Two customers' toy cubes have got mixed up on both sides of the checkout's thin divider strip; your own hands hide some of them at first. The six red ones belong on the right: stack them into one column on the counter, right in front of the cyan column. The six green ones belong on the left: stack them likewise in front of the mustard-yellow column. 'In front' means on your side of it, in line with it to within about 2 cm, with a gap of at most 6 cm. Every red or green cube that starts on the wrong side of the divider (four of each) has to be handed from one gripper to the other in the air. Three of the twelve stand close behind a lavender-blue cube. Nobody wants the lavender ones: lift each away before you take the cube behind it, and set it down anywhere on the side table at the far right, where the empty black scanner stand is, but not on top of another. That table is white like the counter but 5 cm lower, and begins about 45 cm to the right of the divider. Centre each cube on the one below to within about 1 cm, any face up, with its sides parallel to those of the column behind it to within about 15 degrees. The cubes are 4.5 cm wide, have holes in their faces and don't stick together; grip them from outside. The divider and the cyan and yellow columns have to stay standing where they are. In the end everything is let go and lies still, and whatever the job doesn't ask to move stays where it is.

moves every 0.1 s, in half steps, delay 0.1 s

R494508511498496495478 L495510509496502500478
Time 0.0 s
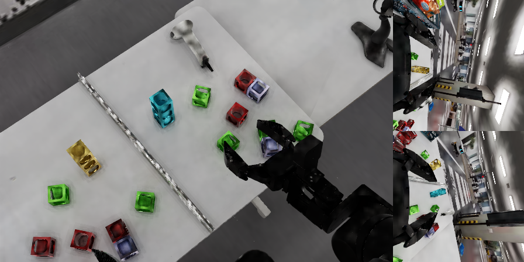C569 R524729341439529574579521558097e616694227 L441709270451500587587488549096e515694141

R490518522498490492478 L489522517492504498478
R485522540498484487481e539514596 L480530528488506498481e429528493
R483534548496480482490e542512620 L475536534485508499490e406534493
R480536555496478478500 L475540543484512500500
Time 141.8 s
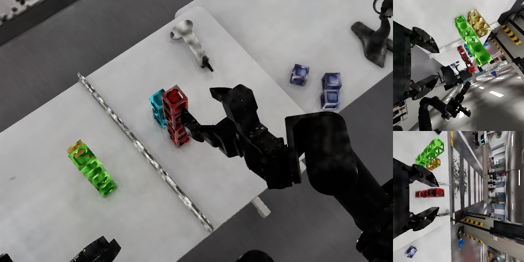C569 R502711350449550570581500559068e599710274 L458742281568524569548414482073e434691164

done
